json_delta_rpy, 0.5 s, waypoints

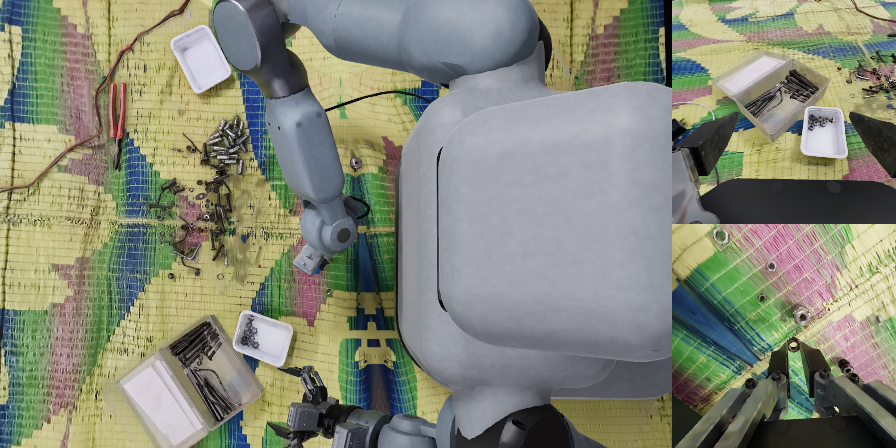R 184 -28 55, 0 1 -100, 82 -58 -1, 13. L 292 282 223, 79 -14 -59, -18 -98 -1, 101. Camera 174 20 1358, 0 -6 -100, -100 0 0

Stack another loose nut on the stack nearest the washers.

{"right": {"position": {"x": 18.5, "y": -59.9, "z": -3.4}, "rotation": {"roll": -0.5, "pitch": 0.0, "yaw": 0.0}, "grip": 0.04}, "left": {"position": {"x": 0.0, "y": 0.0, "z": -0.1}}}
